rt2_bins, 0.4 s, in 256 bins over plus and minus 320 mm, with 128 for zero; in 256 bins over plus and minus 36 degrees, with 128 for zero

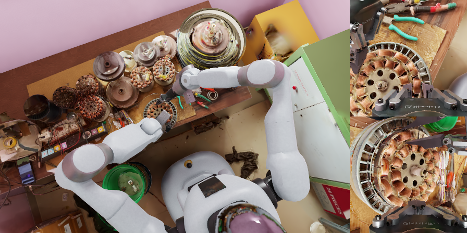R 513 29 497, 6 65 -76, -2 76 65, 0. L 405 16 493, 13 -32 -94, -93 -37 -1, 20. Camera 231 59 1735, 14 -7 -99, -44 -90 0

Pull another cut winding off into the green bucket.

0 128 128 128 128 128 128 255 128 128 128 128 128 129 255
